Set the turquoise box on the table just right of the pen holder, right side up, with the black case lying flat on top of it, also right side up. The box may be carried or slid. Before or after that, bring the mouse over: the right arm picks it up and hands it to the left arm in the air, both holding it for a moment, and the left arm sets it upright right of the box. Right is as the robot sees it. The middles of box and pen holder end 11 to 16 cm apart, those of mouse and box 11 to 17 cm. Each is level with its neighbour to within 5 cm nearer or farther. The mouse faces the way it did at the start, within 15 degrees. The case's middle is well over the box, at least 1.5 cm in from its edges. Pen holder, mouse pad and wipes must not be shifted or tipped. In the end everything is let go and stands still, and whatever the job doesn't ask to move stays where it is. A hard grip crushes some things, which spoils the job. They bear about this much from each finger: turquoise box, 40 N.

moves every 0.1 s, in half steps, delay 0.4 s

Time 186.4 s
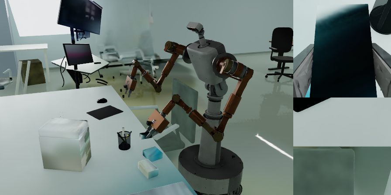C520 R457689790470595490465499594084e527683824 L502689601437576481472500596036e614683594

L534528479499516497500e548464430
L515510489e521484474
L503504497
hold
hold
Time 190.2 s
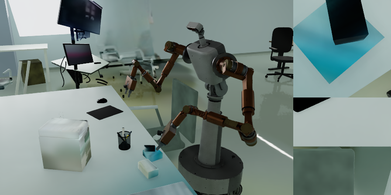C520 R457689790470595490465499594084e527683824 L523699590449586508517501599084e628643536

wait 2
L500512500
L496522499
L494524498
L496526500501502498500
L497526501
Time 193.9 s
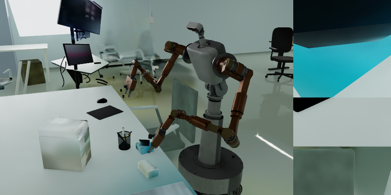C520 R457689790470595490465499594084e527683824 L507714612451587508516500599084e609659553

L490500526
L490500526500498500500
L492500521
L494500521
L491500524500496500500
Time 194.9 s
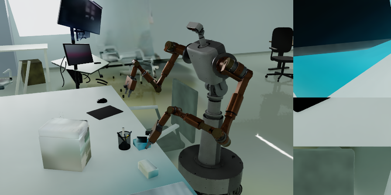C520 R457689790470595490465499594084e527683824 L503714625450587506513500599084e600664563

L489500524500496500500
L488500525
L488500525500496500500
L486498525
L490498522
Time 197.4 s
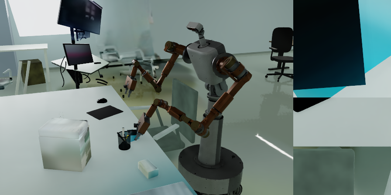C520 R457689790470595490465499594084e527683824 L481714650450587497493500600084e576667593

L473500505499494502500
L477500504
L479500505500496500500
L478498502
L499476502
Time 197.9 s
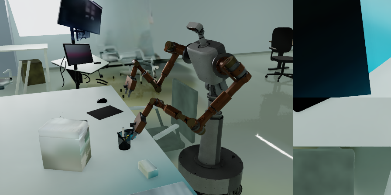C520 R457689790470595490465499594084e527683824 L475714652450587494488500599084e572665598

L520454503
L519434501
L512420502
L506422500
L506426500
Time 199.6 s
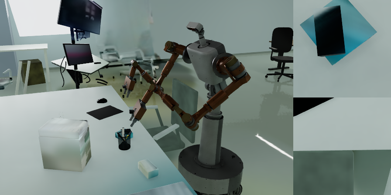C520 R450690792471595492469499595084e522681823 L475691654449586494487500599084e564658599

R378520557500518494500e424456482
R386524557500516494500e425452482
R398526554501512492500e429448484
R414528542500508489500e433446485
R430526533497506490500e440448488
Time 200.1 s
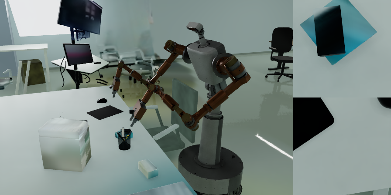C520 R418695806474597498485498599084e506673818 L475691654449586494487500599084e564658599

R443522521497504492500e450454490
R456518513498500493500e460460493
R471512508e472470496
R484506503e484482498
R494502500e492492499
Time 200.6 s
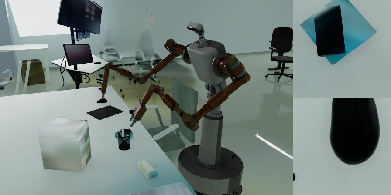C520 R396703817483599499492500600084e489660815 L475691654449586494487500599084e564658599

hold
hold
hold
hold
R497508503499496497500
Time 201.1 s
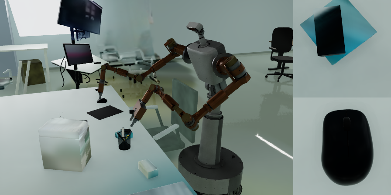C520 R392704818484599498491500600084e485656814 L475691654449586494487500599084e564658599

R495516507501494498500
R495520507500494500500
R493522506
R496522505500498500500e500500522
R497522503e502502522
R497522501
R498522499
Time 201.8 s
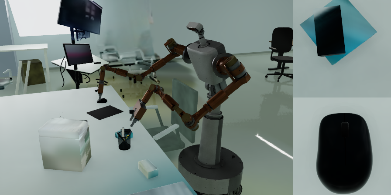C520 R391708819485599498487500599084e484655816 L475691654449586494487500599084e564658599

R500520500
R499520502
R498512499500498500470
R500502500500498500470
R500500500500500500489
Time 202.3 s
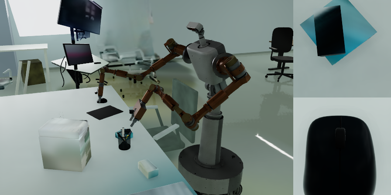C520 R390714819485599498486500599084e485656818 L475691654449586494487500599084e564658599

R500500500500500500495
R500500500500500500495
R500498500500500500495
R500476500500500500505
R502454501
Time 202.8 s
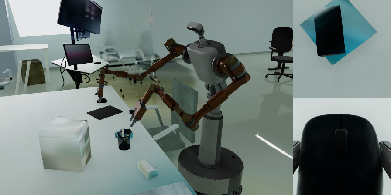C520 R390715819485599498486500599059e484656819 L475691654449586494487500599084e564658599

R502442501e492492514
R502438501e491488518
R502466501
R499492502
hold
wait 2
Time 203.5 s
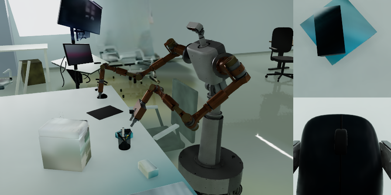C520 R391703820485599498485500599059e483654821 L475691654449586494487500599084e564658601

L494502528494508500500e488494521
L479504595478530500500e464478568
L469500666462552505500e442458619
L464484702448566512500e438438652
L467464706440568518500e447426662
L474454665445554520500e467430639
L484460605466534515500e485454591
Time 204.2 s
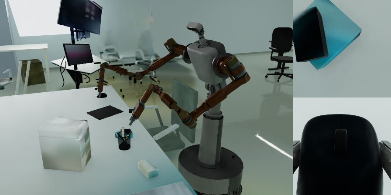C520 R390703820484599498485500599059e483654821 L472693671448585490508517598084e559654612

L494480543489512507500e495482535
L500494506
L500498500
hold
hold
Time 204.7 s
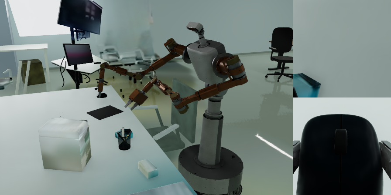C520 R390703820484599498485500599059e483654821 L466685708432572485540553575084e550641641

R503504480497502501500e504504489
R514512428491506501500e515518461
R530522364483510500500e530532426
R551526308477516500500e550542397
R577522268471520498500e572548373
R603514244463522495500e592544357
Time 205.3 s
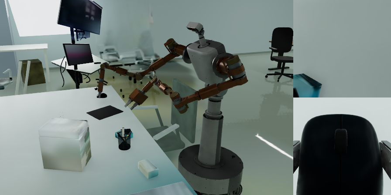C520 R391704814484599495488503599059e486656815 L466685707432572485540553575084e550641641

R626502242461526490500e609536353
R644486255461528485500e620524357
R650472279462526481500e626510370
R645464313465524478500e621498390
R628462354469522480500e609490411
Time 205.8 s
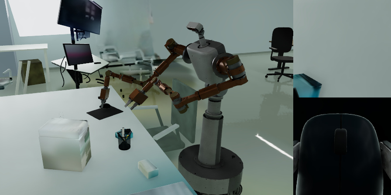C520 R414707753483594471510531594059e505665785 L466685707432572485540553575084e550641641

R597466396479516483500e586488436
R559478439487510489500e550490463
R524492477495504496500e522498487
R506500496
R500500500
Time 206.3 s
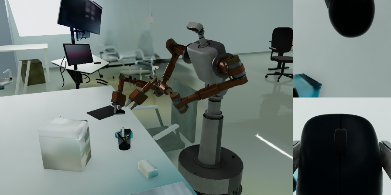C520 R448698709490584447538552576059e531667759 L466685707432572485540553575084e550641641

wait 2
R508488507
R515476516
R522472515e498520529
R524472509e497526537
R523478507
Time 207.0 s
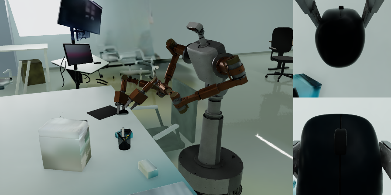C520 R451696707490583446541553574059e536667756 L466685707432572485540553575084e550641641

R519480505
R512488502e495512519
Re492512521
hold
hold
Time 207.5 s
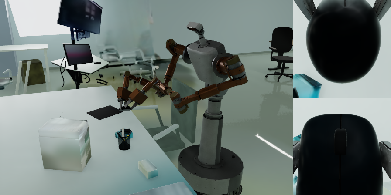C520 R457689710490584446541553574059e536670761 L466685707432572485540553575084e550641641

hold
hold
L500500500500500500472
L500500500500500500472
L500500500500500500490
L500500500500500500494
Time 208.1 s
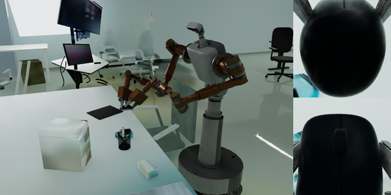C520 R458688710490583446541553574059e536671762 L466685707432572485540553575084e550641641

L500500500500500500494
L500500500500500500494
L500500500500500500504
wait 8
R498500499500500500523
R498500499500500500523
R500500500500500500508
hold
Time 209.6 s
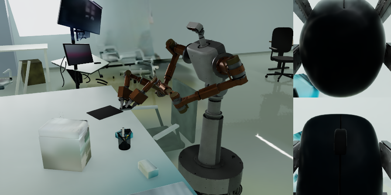C520 R458688710490583446541553574059e536671762 L466685707432572485540553575062e550641641

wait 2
R503470520
R507440539
R493428540498502506500e454504532
R481426538497506507500e446506542
R486460525500504506500
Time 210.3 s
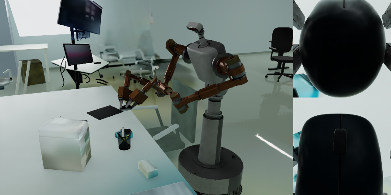C520 R459687711491584446541553575082e534671763 L466685707432572485540553575062e550641641

R493492508
hold
hold
hold
L497506497504498501500e503506497
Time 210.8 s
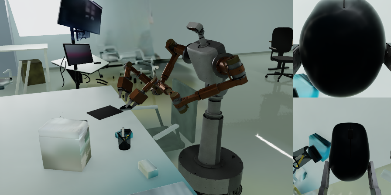C520 R455673719485582445541556572082e526671768 L466685707432572485540553575062e550642641

L489516489518488504500e514524490
L481532478531476509500e528546483
L477548466540468513500e541562477
L479560449546462515500e554572471
L484570436546460513500e563576470
L488570429542462514500e564570471
L498568431536466512500e563562475
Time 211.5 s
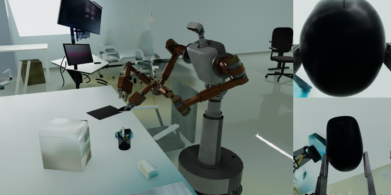C520 R455673719485582445541556572082e527671768 L462690703429570489523538590062e556649638

L505558442527474508500e552546481
L505538463514484503500e532528489
L503516486504494501500e512510496
hold
hold
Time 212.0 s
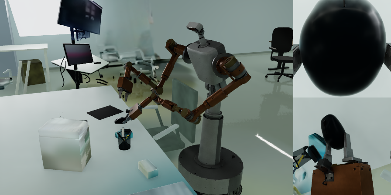C520 R455673719485582445541556572082e527671768 L459707685424565489488503599062e569665631

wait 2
L500510500
L500520500
L500522500
L500522500e487490484
L500518500e482488480
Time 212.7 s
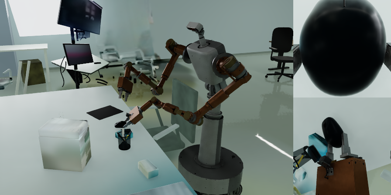C520 R455673719485582445541556572082e527671768 L459709683424564488485500599062e572667630

L499516497
L499508497500500500514
L500502500500500500514
L500500500500500500505
hold
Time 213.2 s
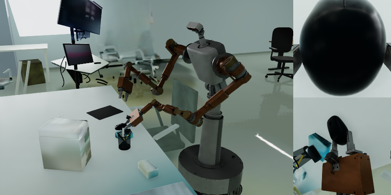C520 R455673719485582445541556572082e527671768 L459714684424564488485500599062e571666629

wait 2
L504476500
L508450501
L510436502e479484477
L512426502e473478475
L511428500
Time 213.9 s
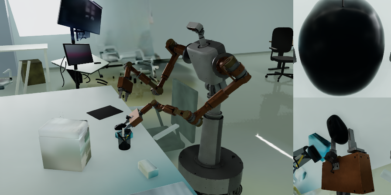C520 R455673719485582445541556572082e527671768 L460713684424564489486500599076e570666628

L510434502
L506464502
L500492500e492492493
Le494494493
hold
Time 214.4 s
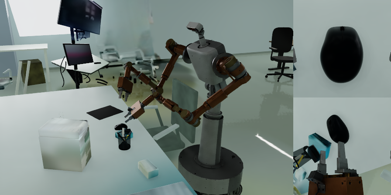C520 R455673719485582445541556572082e527671768 L463695685424564489486500599076e566663624

hold
hold
hold
hold
hold
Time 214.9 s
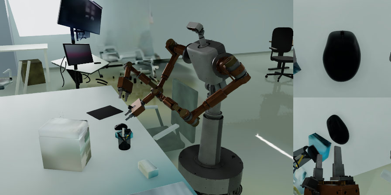C520 R455673719485582445541556572082e527671768 L463694685424564489486500599076e565662623

hold
hold
hold
hold
hold
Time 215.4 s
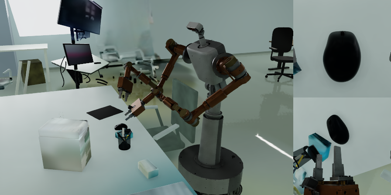C520 R455673719485582445541556572082e527671768 L463694685424564489486500599076e565662623

hold
hold
hold
hold
hold
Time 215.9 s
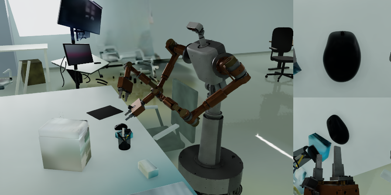C520 R455673719485582445541556572082e527671768 L463694685424564489486500599076e565662623

done
